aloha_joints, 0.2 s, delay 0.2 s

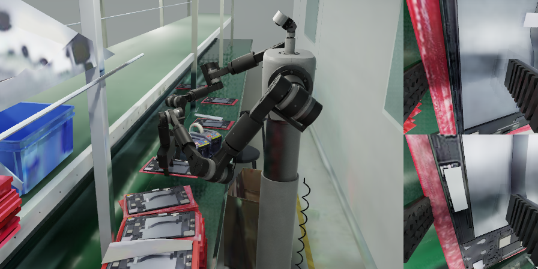R joints -25 81 11 -69 72 67 -112, 522 -38 131, 7 36 -93, 19 91 37, 63. L joints -125 -91 146 -88 -38 94 -57, 521 99 134, -2 -27 -96, -7 -96 27, 64. Camera 125 1767 930, 13 -93 -34, -99 -14 0
[-2.173, -1.580, 2.544, -1.535, -0.657, 1.646, -1.000, 0.80, -0.445, 1.415, 0.197, -1.200, 1.261, 1.170, -1.957, 0.78]

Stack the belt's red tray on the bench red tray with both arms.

[-2.133, -1.559, 2.503, -1.634, -0.631, 1.714, -1.041, 0.75, -0.448, 1.423, 0.209, -1.234, 1.256, 1.137, -1.928, 0.75]
